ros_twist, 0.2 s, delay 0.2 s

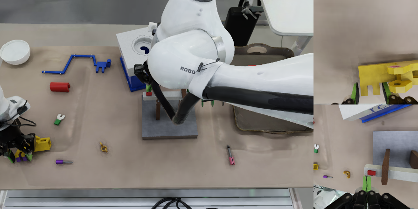R 433 2 206, 1 27 -96, 3 -96 -27, 0. L 278 418 22, -30 -4 -95, 15 -99 0, 44. Camera -13 -7 858, 51 -2 -86, -1 -100 2

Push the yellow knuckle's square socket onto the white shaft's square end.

right_twist: {linear: {x: 0.000, y: 0.000, z: 0.000}, angular: {x: 0.00, y: 0.00, z: 0.00}}
right_gripper: {position: 0.000}
left_twist: {linear: {x: 0.000, y: -0.005, z: 0.000}, angular: {x: 0.00, y: 0.00, z: -0.04}}
left_gripper: {position: 0.004}
